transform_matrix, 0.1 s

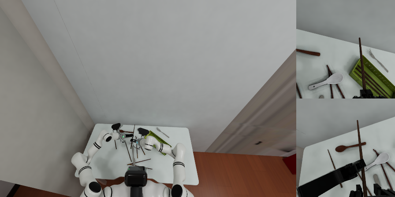R 410 78 253, 41 44 -80, -4 -86 -50, 28. L 469 95 234, 40 -47 -78, -5 -87 50, 5. Camera -73 -64 1306, 70 1 -72, 1 -100 0
right matrix: 0.911 -0.041 0.411 0.410 -0.240 -0.863 0.445 0.078 0.336 -0.504 -0.796 0.253; gripper: 0.028
left matrix: 0.914 -0.045 0.404 0.469 0.165 -0.867 -0.471 0.095 0.371 0.497 -0.785 0.234; gripper: 0.005

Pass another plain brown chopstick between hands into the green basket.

right matrix: 0.909 -0.044 0.415 0.410 -0.244 -0.863 0.442 0.080 0.339 -0.503 -0.795 0.254
left matrix: 0.915 -0.049 0.402 0.468 0.164 -0.863 -0.478 0.093 0.370 0.503 -0.781 0.235; gripper: 0.000
